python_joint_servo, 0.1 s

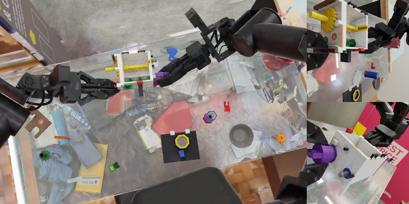R joints 81 -143 -40 -79 -111 9 66, 412 -61 51, -27 91 -32, 63 -9 -77, 39. L joints -68 60 -86 -95 48 -3 -56, 412 85 63, -12 -86 -50, -99 14 0, 7. Camera 167 23 961, 20 -5 -98, -24 -97 0
right.servo_j([1.411, -2.500, -0.692, -1.373, -1.933, 0.163, 1.144])
right.gripper.move(0.039)
left.servo_j([-1.180, 1.050, -1.509, -1.663, 0.844, -0.055, -0.970])
left.gripper.move(0.007)

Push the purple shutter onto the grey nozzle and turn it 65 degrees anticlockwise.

right.servo_j([1.412, -2.501, -0.692, -1.371, -1.934, 0.164, 1.144])
right.gripper.move(0.000)
left.gripper.move(0.000)
